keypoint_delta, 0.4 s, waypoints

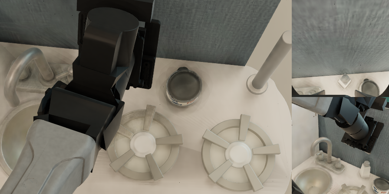R -36 665 289, 14 63 77, 98 0 -18, 58. Camera 823, 0 95 32, 100 0 0

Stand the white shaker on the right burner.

R515562493497491508506491507
